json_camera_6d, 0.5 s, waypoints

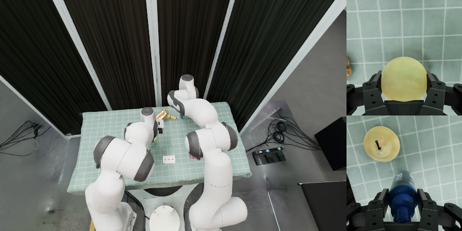R 75 -45 1359, -2 54 84, -10 84 -54, 37. L -149 150 1312, -1 53 85, 7 84 -53, 52. Camera 1265, 2 -54 -84
{"right": {"position": [0.075, -0.045, 1.359], "rotation": [0.995, 0.095, -0.040, -0.101, 0.837, -0.538], "gripper": 0.037}, "left": {"position": [-0.149, 0.150, 1.312], "rotation": [0.997, -0.055, 0.050, 0.074, 0.845, -0.530], "gripper": 0.052}}

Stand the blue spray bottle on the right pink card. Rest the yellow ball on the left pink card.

{"right": {"position": [0.079, -0.035, 1.352], "rotation": [0.995, 0.094, -0.040, -0.101, 0.836, -0.539], "gripper": 0.000}, "left": {"position": [-0.153, 0.161, 1.304], "rotation": [0.997, -0.055, 0.053, 0.075, 0.843, -0.532], "gripper": 0.011}}
